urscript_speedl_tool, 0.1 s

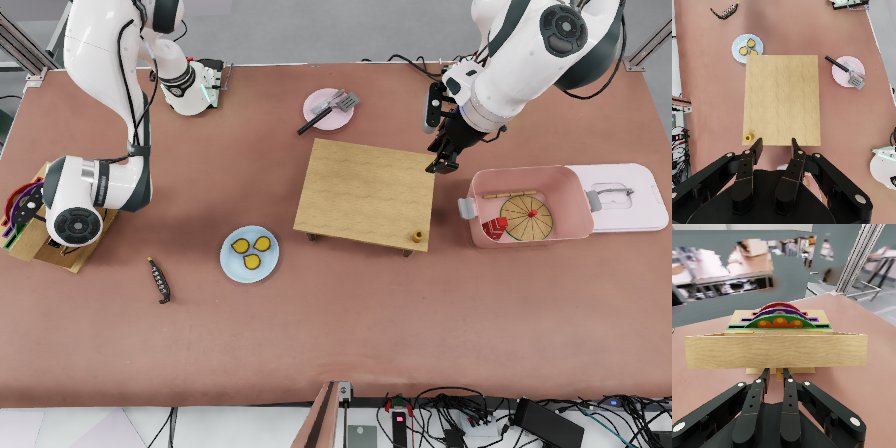R -728 819 309, -68 68 27, 38 1 93, 24. L 200 664 394, -24 97 5, 18 0 98, 50. Camera 1046, -2 94 34, 100 2 0

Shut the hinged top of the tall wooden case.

speedl(in_tool([-0.001, -0.004, -0.002, 0.00, 0.00, 0.00]), a=5) # right
rq_move(255) # right
speedl(in_tool([0.000, 0.000, 0.000, 0.00, 0.00, 0.00]), a=5) # left
rq_move(112) # left
